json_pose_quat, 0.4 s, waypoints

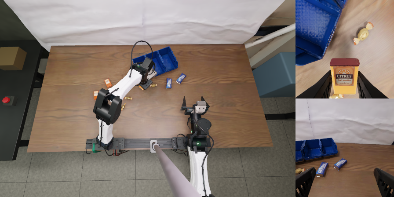R 242 -257 193, 100 -3 -8, -3 -100 6, 94. L 382 23 85, 15 -7 -99, -68 -73 -5, 38. Camera 24 -4 913, 29 1 -96, -1 -100 -1
{"right": {"position": [0.242, -0.257, 0.193], "rotation": [0.031, 0.735, 0.009, 0.678], "gripper": 0.094}, "left": {"position": [0.382, 0.023, 0.085], "rotation": [0.005, 0.926, -0.368, 0.084], "gripper": 0.038}}

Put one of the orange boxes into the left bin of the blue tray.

{"left": {"position": [0.489, 0.030, 0.129], "rotation": [-0.078, 0.848, -0.507, 0.134], "gripper": 0.000}}
